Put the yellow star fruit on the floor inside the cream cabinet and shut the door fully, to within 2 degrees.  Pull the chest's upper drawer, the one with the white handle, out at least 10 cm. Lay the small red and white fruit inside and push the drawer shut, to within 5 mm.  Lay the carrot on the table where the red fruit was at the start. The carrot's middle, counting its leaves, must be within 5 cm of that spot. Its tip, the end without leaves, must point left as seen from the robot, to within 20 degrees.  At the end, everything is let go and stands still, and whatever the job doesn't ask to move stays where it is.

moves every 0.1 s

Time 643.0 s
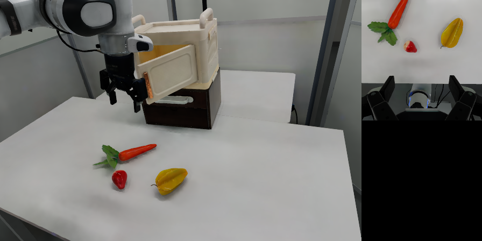C533 R445584400485599499586513451088e378532311

R504514497503502497500
R508528493505503494500
R510538489507504492500
R509543483508505491500
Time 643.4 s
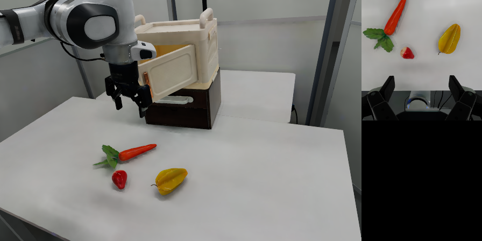C533 R449592401489599504586511450088e377531309

R508545479509505490500
R506542478509505490500
R505543476509506490500
R505543477509506489500
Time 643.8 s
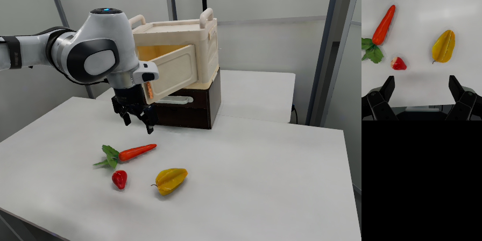C533 R453605398498599512584508447088e373529301

R505541478508506489500
R505542478509506489500
R506542479509506489500
R506540479509506490500
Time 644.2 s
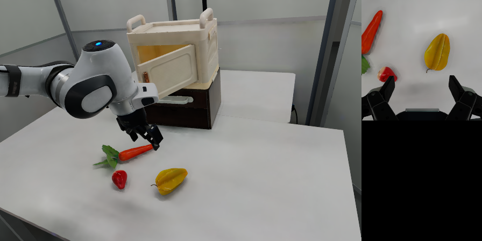C533 R456618395508598521582505443088e370528296

R507541479509506490500
R507539479509505490500
R506537481508505490500
R503525484506504492500
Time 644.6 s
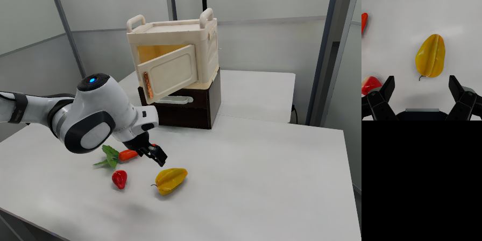C533 R459630391517595527580503440088e369528294

R503520486505503493500
R504515488505503494500
R504514488504503494500
R504513489504503495500
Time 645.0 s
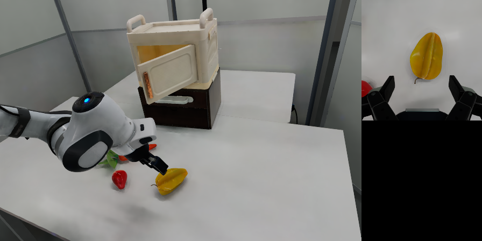C533 R460637389523592531578501438088e369528294

R504512491503502496500
R504510492503502496500
R505509493503502496500
R505509494503502497500
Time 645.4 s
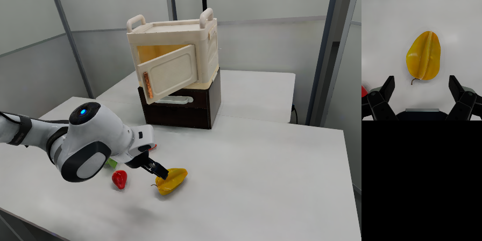C533 R461640387527591533577501436088e370528295

R504509494502502497500
R504508495502501498500
R503505497
R503503497
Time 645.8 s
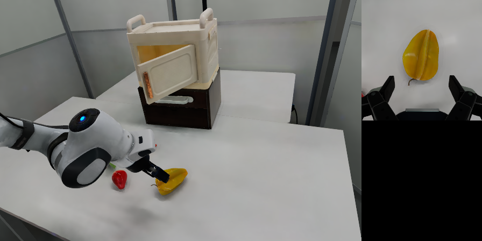C533 R461642386528590533576500436088e371528295

R502501498
hold
hold
hold
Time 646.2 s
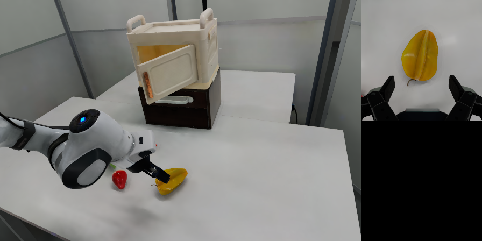C533 R462642386529590534576500435088e371528296

hold
hold
hold
R499499501
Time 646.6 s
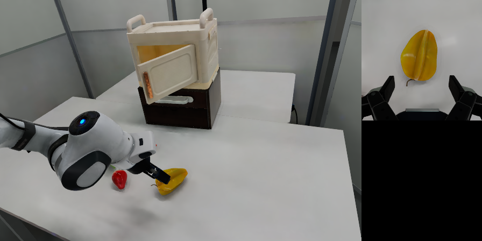C533 R462643386529589534576500435088e371528295

hold
hold
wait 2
R500512502
R501526504
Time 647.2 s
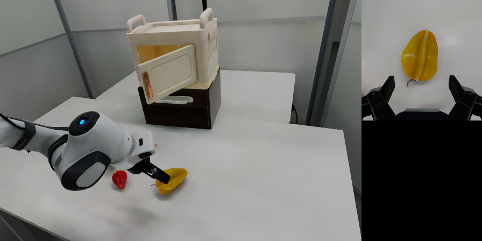C533 R462643386529589535576500436088e371528295

R501539506
R503547507
R506545510
R510539512
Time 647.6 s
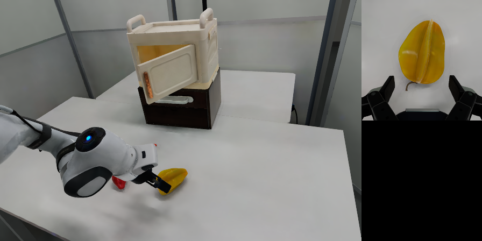C533 R461655387528589536576502435088e376530304

R515527516
R520517521
R521510524
R520507525
